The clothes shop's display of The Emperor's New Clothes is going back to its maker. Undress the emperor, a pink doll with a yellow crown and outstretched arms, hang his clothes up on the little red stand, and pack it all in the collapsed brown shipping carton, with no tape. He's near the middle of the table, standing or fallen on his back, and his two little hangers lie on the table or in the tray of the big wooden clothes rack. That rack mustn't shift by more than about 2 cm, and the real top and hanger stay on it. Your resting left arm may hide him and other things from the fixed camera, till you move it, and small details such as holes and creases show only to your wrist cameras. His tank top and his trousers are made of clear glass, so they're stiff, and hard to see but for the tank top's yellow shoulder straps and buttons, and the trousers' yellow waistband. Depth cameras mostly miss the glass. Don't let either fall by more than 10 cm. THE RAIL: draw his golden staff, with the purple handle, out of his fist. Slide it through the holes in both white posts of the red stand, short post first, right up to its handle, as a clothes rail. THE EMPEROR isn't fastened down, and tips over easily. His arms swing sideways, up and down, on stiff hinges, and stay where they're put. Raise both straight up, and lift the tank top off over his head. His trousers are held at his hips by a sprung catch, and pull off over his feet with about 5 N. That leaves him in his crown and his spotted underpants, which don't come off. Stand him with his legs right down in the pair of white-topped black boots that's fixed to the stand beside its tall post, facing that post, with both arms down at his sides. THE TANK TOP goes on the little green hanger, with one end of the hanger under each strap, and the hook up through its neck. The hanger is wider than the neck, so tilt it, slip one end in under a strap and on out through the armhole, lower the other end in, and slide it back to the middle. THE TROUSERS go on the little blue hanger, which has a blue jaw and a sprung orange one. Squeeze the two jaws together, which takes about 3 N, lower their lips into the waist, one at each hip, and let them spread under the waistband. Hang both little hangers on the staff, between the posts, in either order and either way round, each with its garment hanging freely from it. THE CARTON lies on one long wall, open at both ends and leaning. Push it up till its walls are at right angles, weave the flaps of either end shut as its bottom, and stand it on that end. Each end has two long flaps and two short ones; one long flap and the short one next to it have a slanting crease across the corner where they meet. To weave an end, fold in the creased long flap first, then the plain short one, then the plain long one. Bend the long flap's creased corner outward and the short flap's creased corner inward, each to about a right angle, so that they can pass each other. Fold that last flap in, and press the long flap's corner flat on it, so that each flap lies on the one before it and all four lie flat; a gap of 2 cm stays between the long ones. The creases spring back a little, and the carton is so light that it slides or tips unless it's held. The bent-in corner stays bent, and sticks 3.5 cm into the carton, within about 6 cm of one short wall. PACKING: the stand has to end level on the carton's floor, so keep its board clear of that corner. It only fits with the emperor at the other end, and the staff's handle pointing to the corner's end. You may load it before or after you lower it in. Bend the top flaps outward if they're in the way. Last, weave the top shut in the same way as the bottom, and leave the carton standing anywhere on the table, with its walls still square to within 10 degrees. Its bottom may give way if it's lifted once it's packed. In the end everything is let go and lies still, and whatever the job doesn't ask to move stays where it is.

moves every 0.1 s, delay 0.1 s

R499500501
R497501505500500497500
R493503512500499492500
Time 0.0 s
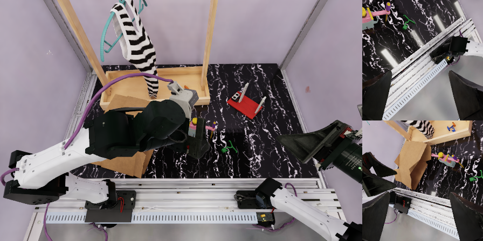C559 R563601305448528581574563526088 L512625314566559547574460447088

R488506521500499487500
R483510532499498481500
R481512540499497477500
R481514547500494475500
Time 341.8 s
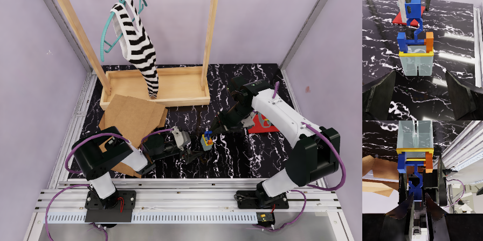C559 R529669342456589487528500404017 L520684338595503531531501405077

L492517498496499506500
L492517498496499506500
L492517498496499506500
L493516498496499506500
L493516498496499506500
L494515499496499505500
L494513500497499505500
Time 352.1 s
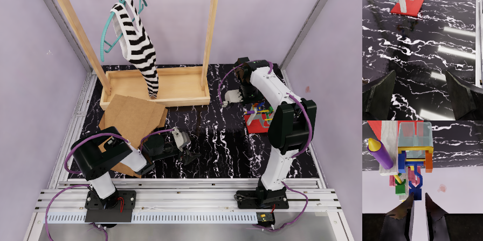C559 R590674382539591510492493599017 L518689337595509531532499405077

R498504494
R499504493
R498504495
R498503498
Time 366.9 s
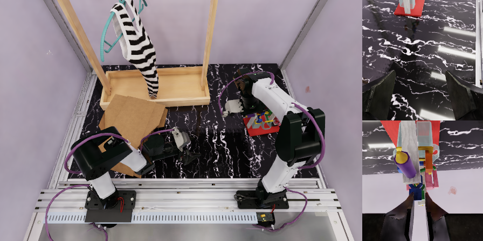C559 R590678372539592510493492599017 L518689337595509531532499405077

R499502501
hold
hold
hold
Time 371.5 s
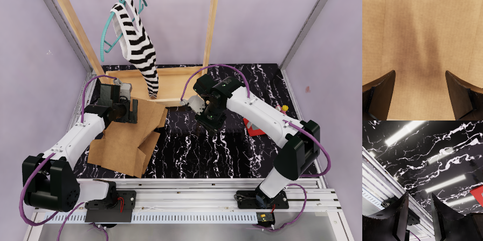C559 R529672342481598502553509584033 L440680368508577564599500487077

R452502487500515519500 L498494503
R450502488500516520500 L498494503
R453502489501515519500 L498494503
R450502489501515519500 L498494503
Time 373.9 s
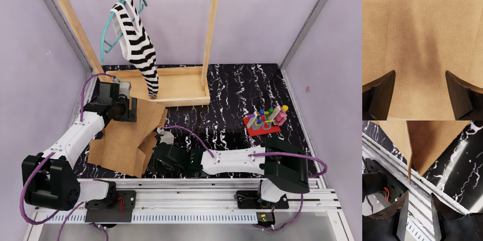C559 R468688312431565531572558538033 L439678369507577564599500488077

R485502505502505506500
R486503504502505506500
R486503503502504506500
R487503504502504505500
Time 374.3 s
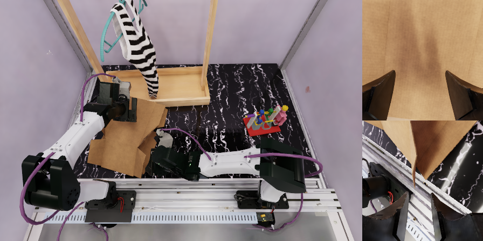C559 R466689312430562534571561536033 L439678369507577564599500488077

R489503505502503504500
R491501506502502503500
R492500506502502503500
R493500506502502503500
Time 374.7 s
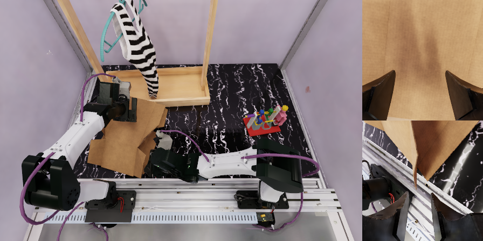C559 R464689312429562535571562535033 L439678369507577564599500488077

R493500506502502503500
R493500505502501503500
R493500505502501502500
R493501505502501502500
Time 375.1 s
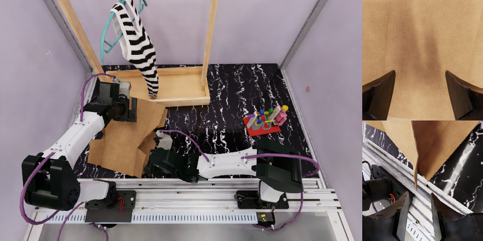C559 R464689312429561535571562534033 L439678369507577564599500488077

R493501505502501502500
R493501505502501502500
R494501505502501502500
R494501505502501502500
R494500505
R494499505502501502500
R495499504502501502500
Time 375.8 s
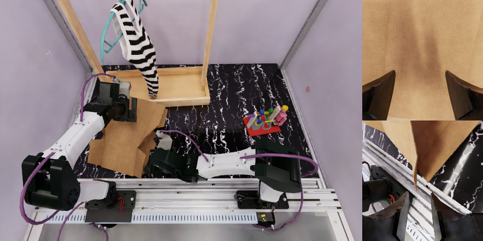C559 R464690312429561536571562534033 L439678369507577564599500488077

R495498504502501502500
R495499504
R495499504
R495499503
R495499503
R495499503
R495499503
R495499503
R495499503
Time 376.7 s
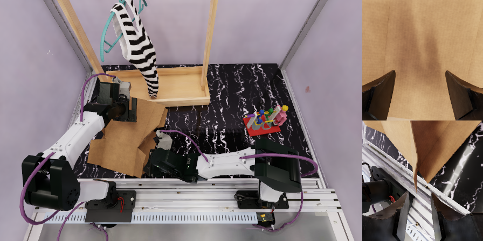C559 R464690312429561536571562534033 L439678369507577564599500488077

R496498503
R496499503
R496499502
R496498502
R496499502
R496499502
R496499502
R496499502
R496499502
R497498502
R497497502
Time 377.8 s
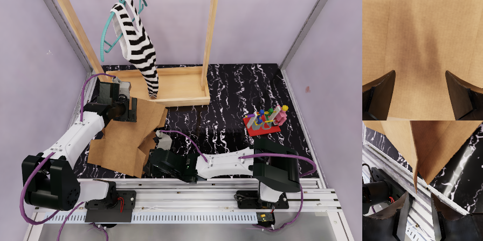C559 R463690313429560537570562534033 L439678369507577564599500488077

R498497501
R498497501
R498497501
R498497501
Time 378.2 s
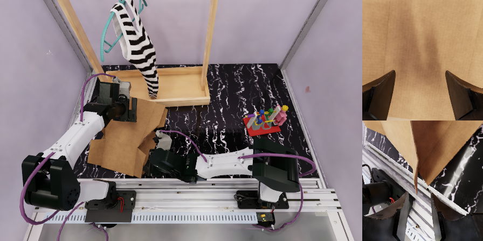C559 R463690313429560537570562534033 L439678369507577564599500489077

R499497501
R499498501
R499498501
R499498501
R499498501
R499498501
R499498501
R499498501
R499498501
R499498501
R499498501
R499498501
R499498500
R499498500
R499498501
R499498501
R499498501
R499498500
R499498501
R495501502 L500503499
R491505504500499502500 L500507498
R485508506500499502494 L500511497
R482510508500498503494 L500515495
R479508510500498503494 L500519493
R480504512500498503500 L500520490
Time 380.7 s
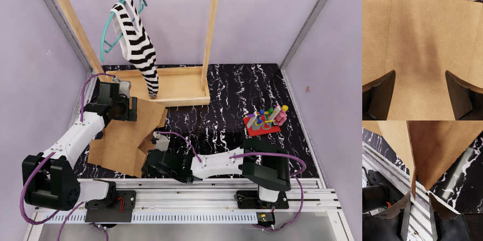C559 R460694314429560537570562535027 L439679370507575565599500489077

R483500511500499503500 L500517491
R486498509500499503500 L500514492
R489499507500498503500 L500513492
R490500507 L500512492
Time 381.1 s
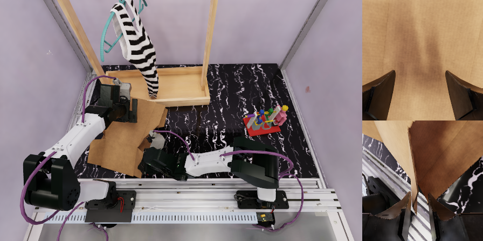C559 R455696316428559537569563535026 L439680370507575565599500489077

R490501508 L500512491497501501500
R491500507 L500512491497501501500
R491499506 L500512491497501501500
R492499506 L500513491497501501500
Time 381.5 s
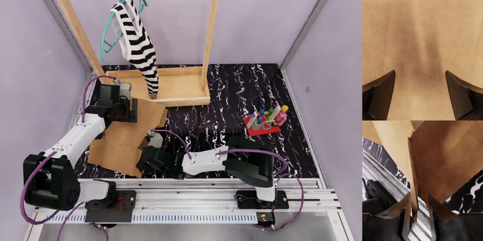C559 R453698318428558537569563535026 L439680370507575566599500489077

R493499505 L500512491497501501500
R495499504 L500512491497500501500
R497498502 L500513490497500501500
R497497501 L500513490497501501500
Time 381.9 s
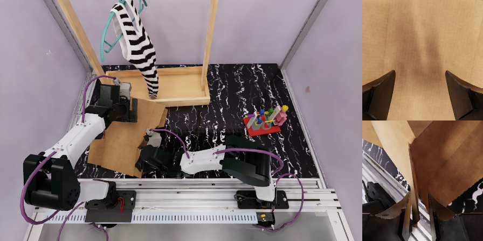C559 R452698319428558537569563536026 L439680370507575566599500489077

R497497502 L500513490497501501500
R498497502 L500512491497501501500
R498497502 L500512491497501501500
R498497502 L500512491497501501500
R498497502 L500512491497501501500
R498497502 L500512491497501501500
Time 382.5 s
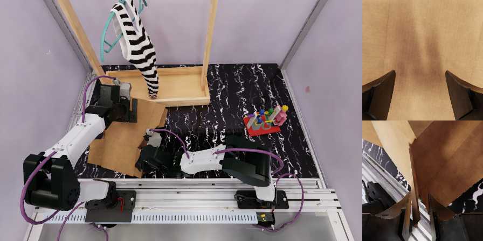C559 R452698319427558537569563536026 L439681370507575566599501489077

R498497501 L500511491497501501500
R498497501 L500510491497501500500
R498498500 L501506494
R499499499 L501503496
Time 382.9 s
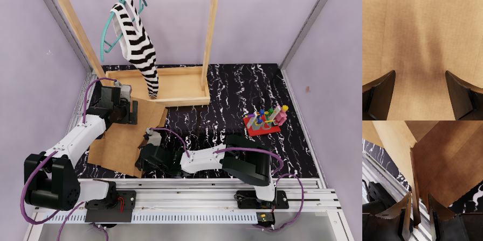C559 R451698320427558536568564536026 L439683368507576564599501489077

L501503496
L501503496
L501503496
L501503496
L501502497
hold
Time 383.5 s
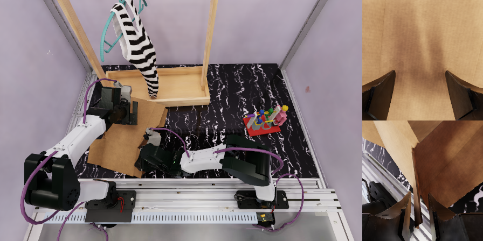C559 R451697320426557536568564536026 L439684368507577564599501489077

hold
hold
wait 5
R500500500500500500475
R500500500500500500475
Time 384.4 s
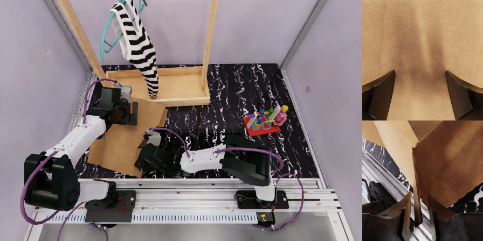C559 R451697320426557536568564536021 L439684368507577564599501489077

R500500500500500500485
hold
hold
hold
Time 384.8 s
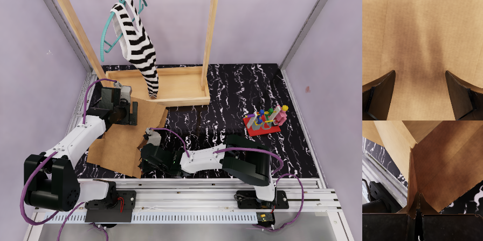C559 R451697319426557536568564536003 L439683368507577564599501488077

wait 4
R502499501503500499498 L502499500
R504498501506499498498 L503497500
R507496502510499497498 L504495501500501500500
R510495502513498496498 L505493502
R514494504516499495498 L506490502500502500500
R517492503519498495498 L507488503
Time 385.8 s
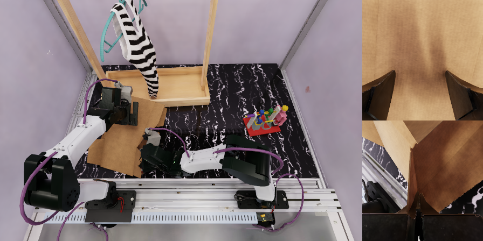C559 R451697320426557537567562540003 L440683367508577564599501487077

R521491504522498493498 L508484503500502500500
R524491505524498492498 L508481503
R524491505526498492498 L507479499500502501500
R525491505527498492498 L507479496500502501500
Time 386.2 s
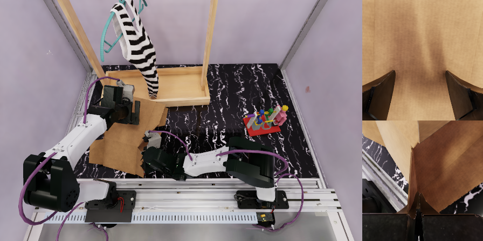C559 R454696320426553542567554550003 L442681367510577564599501484077

R526492506528498492498 L506479493500502501500
R527493506528498491498 L506480492500502501500
R527494507528498491498 L506481492498502501500
R528494507528499491498 L506482492497502501500
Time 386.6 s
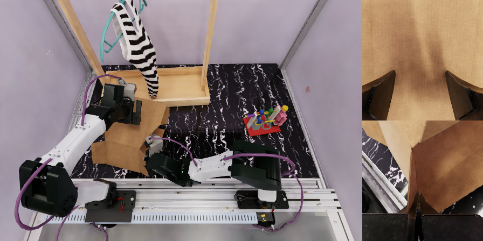C559 R458694320425545549566540563003 L445677365512576563598501481077

R528495508528499492498 L507483494492502502500
R529496508528500492498 L508485495488503503500
R529497508527500492498 L508489498484503505500
R528498508526501492498 L508497497480503506500
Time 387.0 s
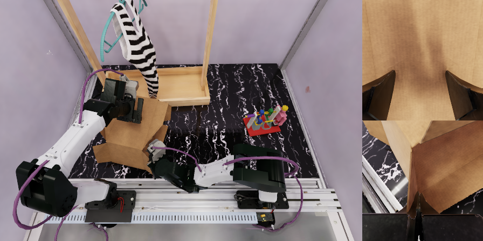C559 R462693320424536554564524573003 L448671364513579560597500477077

R528498508525501493498 L507503494478503507500
R527499507524501493498 L505503491478502507500
R526500506522501494498 L505502490482502506500
R523500506521501495498 L504501488484502505500
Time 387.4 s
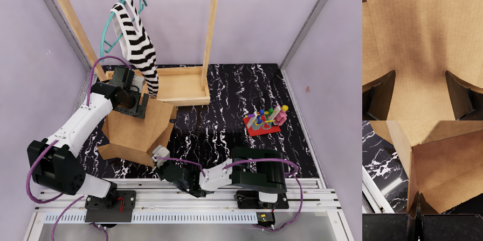C559 R467693320424528558562509578003 L451670365512588547597501474077

R519500504519501496498 L503502487488502504500
R517500504517501497498 L503501488490502504500
R515500504512502497498 L502501492493501503500
R513499504508503498498 L501500496495501502500
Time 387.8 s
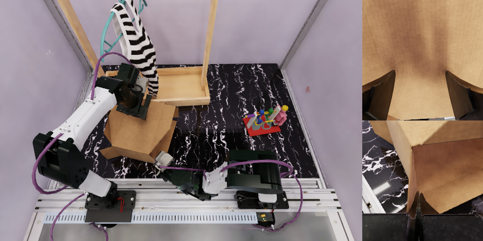C559 R471693321423520560560493579003 L453670362510593537596501471077

R511499505503503498498 L499500498496500502500
R509499506499503499498 L498499498496500502500
R509499507495503500498 L499496499497499502500
R508498506492502500498 L499493499497499501500
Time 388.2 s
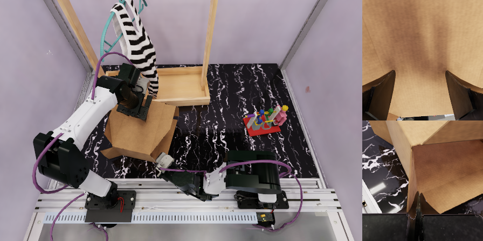C559 R472693321423519561560490579003 L453670361510593535595501470077

R508498507490502500498 L499491501
R508498506490502500498 L499491501
R505499502492501501498 L500493500
R504499500494500501498 L500496500
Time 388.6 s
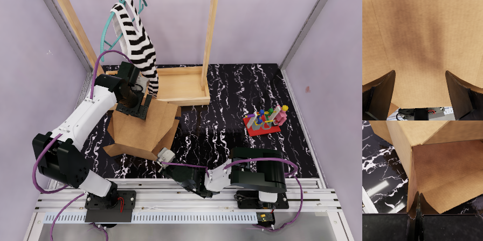C559 R473693324424523561562495578003 L453668361510593535595501470077

R503499499496500500498 L500498500
R503499498496500500498
R503499498497500500498 L501498502
R503499498497500500498 L501498502
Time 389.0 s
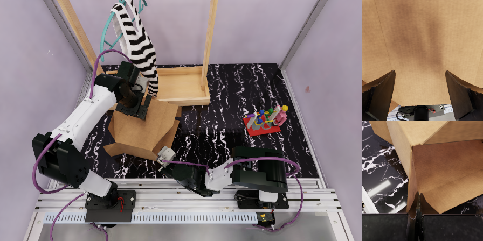C559 R473693324424523561562496579003 L453668361510593534595501470077

R503499498497500500498 L500498502
R503499498497500500498 L500498502
R503499498497500500498 L501498502
R503499498497500500498 L501498502
R503499498 L501498502
R502500499 L500498502
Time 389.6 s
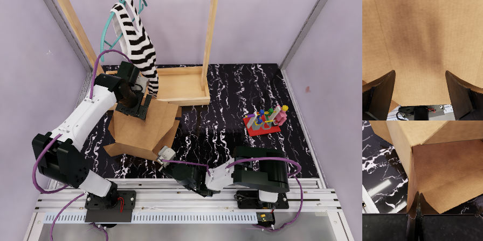C559 R473693324424524561562497579003 L453668361510593534595501470077

R502501499 L501498502
R501502499 L501498502
R501501499 L501498502
L500498502
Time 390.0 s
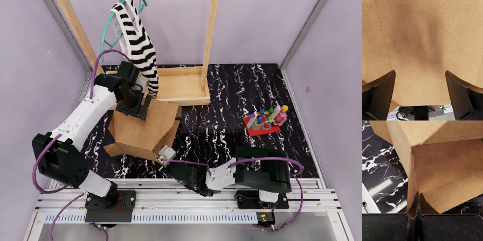C559 R474693324424525560562498579003 L453668361510593534595501470077

L500498502
L500499502
hold
hold
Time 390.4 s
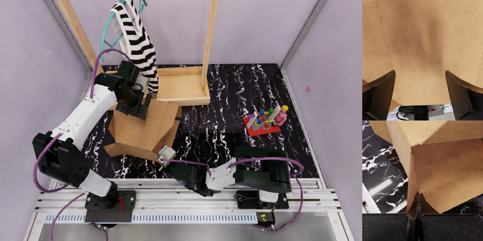C559 R474693323424525560562498579003 L453667361509594534595501470077

hold
hold
hold
hold
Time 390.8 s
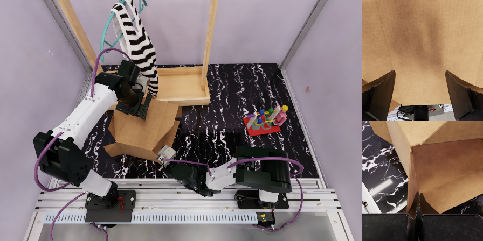C559 R474693323424525560562498579003 L453667361509594533595501470077

hold
hold
hold
hold
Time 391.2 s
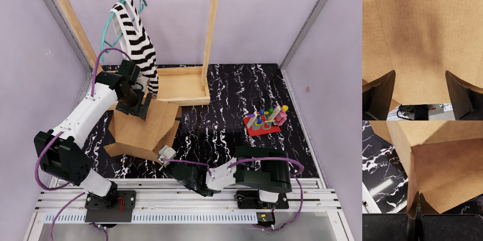C559 R474693323424525560562499579003 L453667361509594533595501470077

L504502503500501500500
L508504505500502500500
L508504505
L508504505
L509503506502502500500
L509502508502502500500
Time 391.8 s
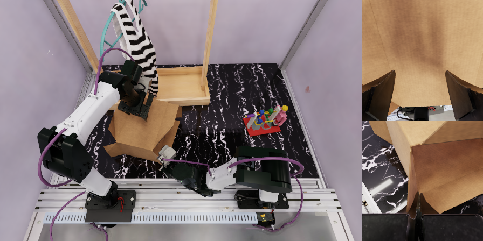C559 R474693323424525560562499579003 L454669362509595531595501469077

L510503509503502499500
L508502510503501499500
L507502510503501499500
L508503510503502499500
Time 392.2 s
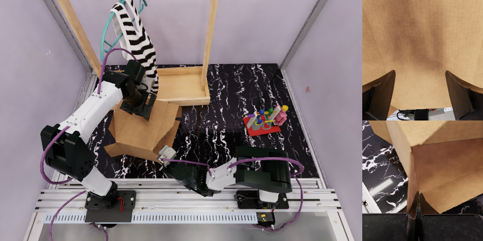C559 R474693323424525560562499579003 L456670362509595530594501467077

L508502509503501499500
L506501508503501499500
L505499507503501499500
L503498506503500499500
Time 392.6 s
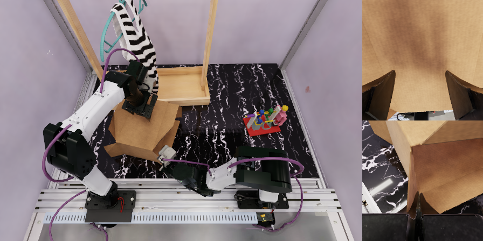C559 R474693323424525560562499579003 L457671363509595530594501466077

L503498506503500499500
L503499506
L503499506
L503499506
L503499506
L503499506
L503499505
L502499504
L501500502
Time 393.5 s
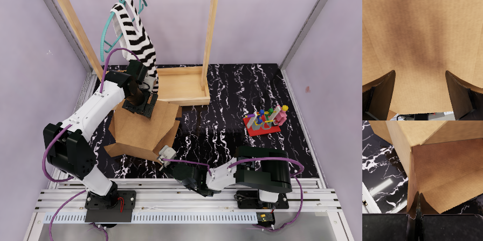C559 R474693323424525560562499579003 L458670364510594532594501466077

hold
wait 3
L500503500
L500506500
L500509499
